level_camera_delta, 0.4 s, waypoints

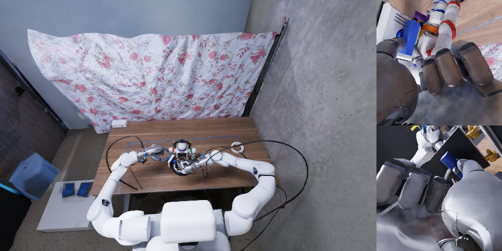R -82 1048 545, -88 0 47, 47 4 88, 13, tips -41 -144 233, -42 -168 237, -20 -140 138, -1 -142 133, 16 -149 128. L -131 1034 571, 64 72 -27, 39 -1 92, 9, tips -79 152 209, -80 176 215, -43 152 124, -25 150 119, -8 162 111. Camera 1284, 1 76 65, 100 -1 0

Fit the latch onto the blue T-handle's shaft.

R494500503500500500487t500500500 L500500500500500500491t500499500i500500500m500500500
